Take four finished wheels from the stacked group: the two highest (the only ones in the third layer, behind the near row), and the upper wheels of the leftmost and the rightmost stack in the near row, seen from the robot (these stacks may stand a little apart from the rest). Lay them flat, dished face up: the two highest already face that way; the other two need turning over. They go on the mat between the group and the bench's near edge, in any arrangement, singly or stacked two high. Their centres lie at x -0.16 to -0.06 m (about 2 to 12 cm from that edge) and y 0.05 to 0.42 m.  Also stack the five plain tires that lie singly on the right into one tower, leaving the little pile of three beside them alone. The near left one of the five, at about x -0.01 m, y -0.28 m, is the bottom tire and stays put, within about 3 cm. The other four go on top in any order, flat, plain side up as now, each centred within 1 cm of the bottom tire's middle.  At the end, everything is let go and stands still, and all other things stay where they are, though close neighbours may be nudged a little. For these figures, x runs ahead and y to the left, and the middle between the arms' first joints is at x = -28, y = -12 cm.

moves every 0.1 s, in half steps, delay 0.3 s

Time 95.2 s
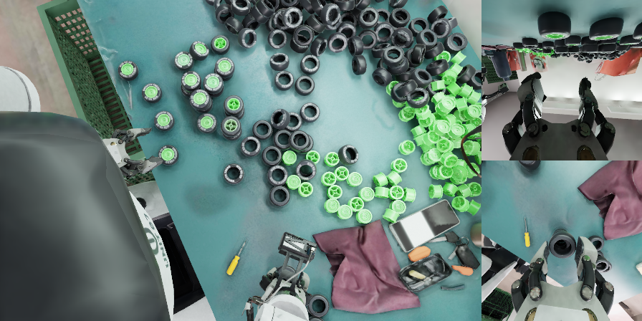C578 R524736235513594532593500463052e500670139 L451733309588537529468500595067e358645263

R491510491497498501490
R493508492
R496504494500500500514
R500504496500500500511
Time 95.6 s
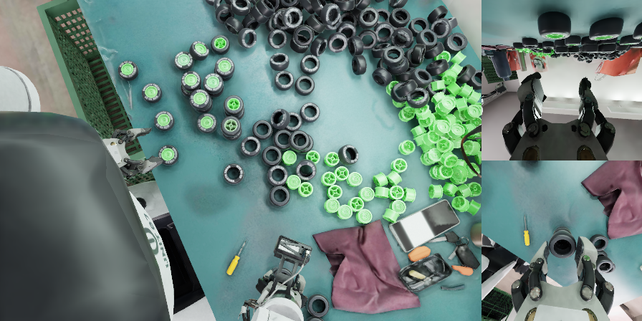C578 R522737234513594532593500463052e499669137 L451733309588537529468500595067e358645263

R499502497498500499508
hold
hold
hold
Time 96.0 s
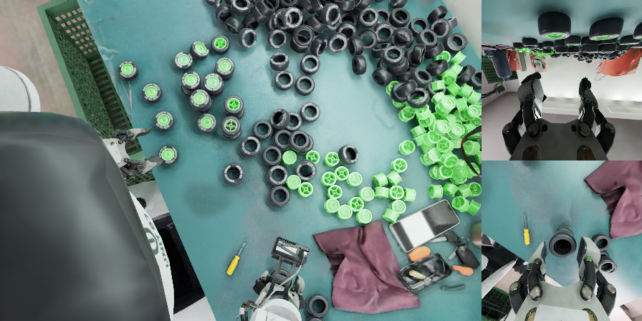C578 R521739233512594532593500464061e499669137 L451733309588537529468500595067e358645263

hold
R505464498
R507432495
R540424478501496498500
R564432461501492498500
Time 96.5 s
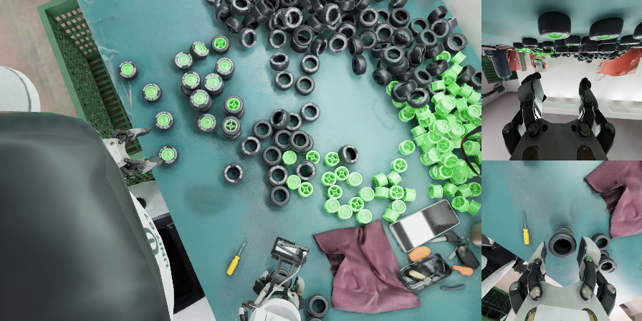C578 R521738233512594531593500464061e499668136 L451733309588537529468500595067e358645263

R576474455500494496500
R568514458
R558536455497498501500
R538524468
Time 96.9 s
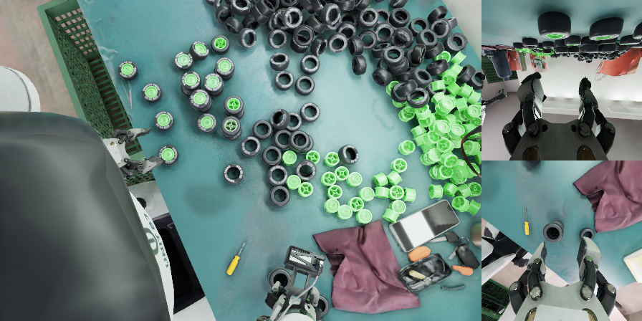C578 R528725228510594533595501468061e502660132 L451733309588537529468500595067e358645263

R532534476500498500500
R530546481
R526554475
R518544482499498502500
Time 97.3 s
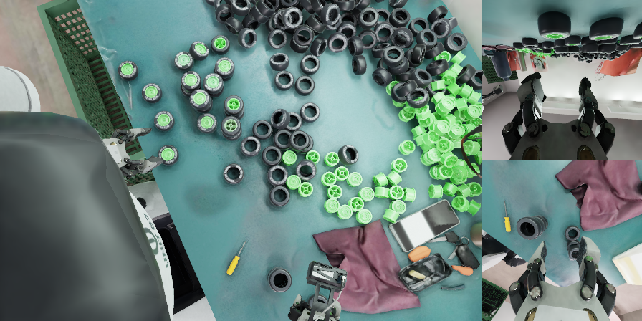C578 R538730222510594533596500471061e502656130 L451733309588537529468500595067e358645263

R510528489
R505524494
R501524498
R500526496
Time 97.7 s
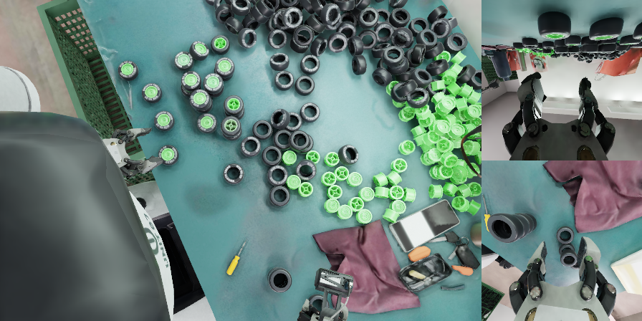C578 R543738219510594533596500472061e502658130 L451733309588537529468500595067e358645263

R499522497
R499518497
R498516499
R501516498
